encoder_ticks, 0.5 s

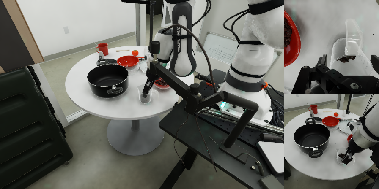R joints 27 31 -11 -159 -15 202 14, 371 135 67, 21 7 -97, -35 94 0, 88. Camera -37 629 597, 51 -56 -65, -74 -67 0
2360,2405,1927,244,1873,4348,2209,88

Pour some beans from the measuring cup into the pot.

2339,2404,1946,280,1862,4303,2221,88
